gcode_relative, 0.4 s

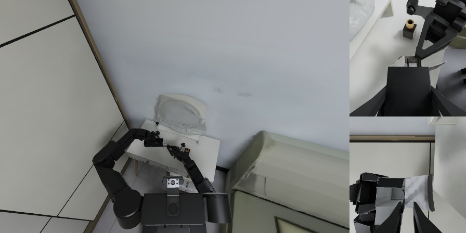R 450 45 163, 61 79 -2, -2 -1 -100, 15. L 475 118 204, 0 -71 -71, -100 -1 2, 50. Camera -78 -11 1206, 63 0 -78, -1 -100 -1

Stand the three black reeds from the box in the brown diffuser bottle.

T1 G91 G1 X-0.2 Y0.3 Z0.1 A-0.1 B-0.2 C0.0 S14.1
T2 G91 G1 X0.0 Y0.0 Z0.0 A0.0 B0.0 C0.0 S46.5
